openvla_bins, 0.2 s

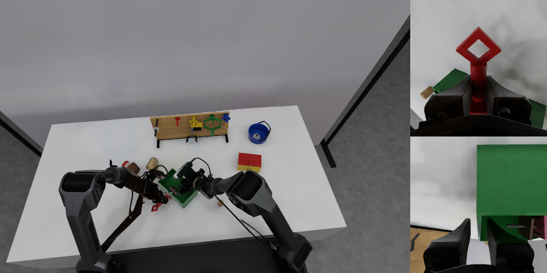R -93 191 1071, -50 1 87, -68 62 -40, 21. L -176 271 1026, 58 55 60, -61 -20 77, 16. Camera 1042, -2 -56 -83

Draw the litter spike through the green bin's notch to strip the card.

128 128 128 128 128 127 56 129 128 128 128 128 128 0
